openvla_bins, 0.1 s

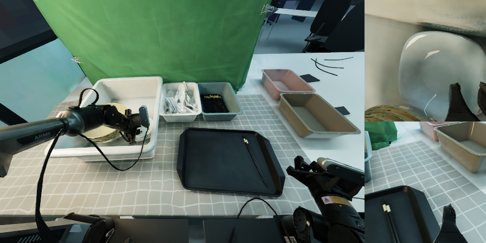R 409 135 405, 36 -43 82, 92 31 -24, 42. L -198 36 561, 12 24 96, 24 93 -26, 25. Camera 545, -2 -66 -75

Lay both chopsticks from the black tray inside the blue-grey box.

124 127 131 117 121 126 102 128 123 121 128 128 128 67
